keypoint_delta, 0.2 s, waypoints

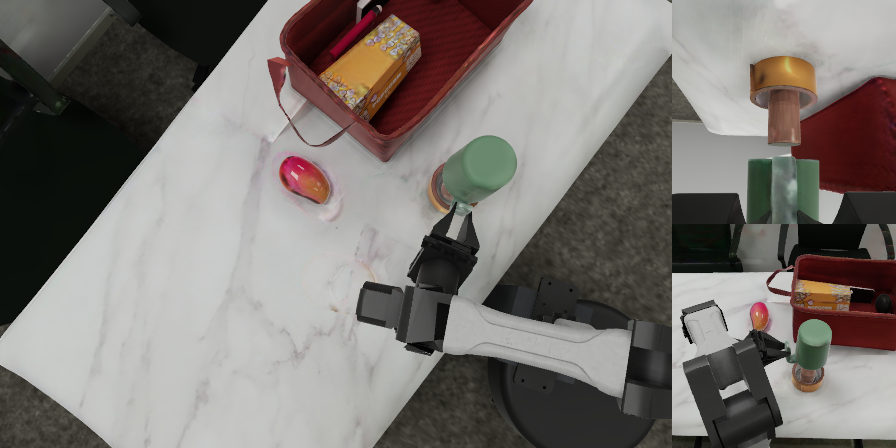R 188 770 96, 32 62 72, -92 0 40, 18. Camera 944, 0 99 10, 100 0 0

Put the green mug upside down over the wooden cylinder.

R500500500483500507516500493
